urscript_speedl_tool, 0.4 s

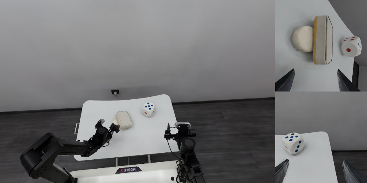R 210 767 349, -5 25 97, 100 2 4, 83. L -165 864 366, 35 61 71, 63 -72 30, 65. Camera 952, -2 79 62, 100 2 0

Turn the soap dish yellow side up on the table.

speedl(in_tool([0.000, 0.000, 0.000, 0.00, 0.00, 0.00]), a=5) # right
rq_move(0) # right
speedl(in_tool([-0.026, 0.000, 0.038, -0.01, -0.10, -0.14]), a=5) # left
rq_move(57) # left
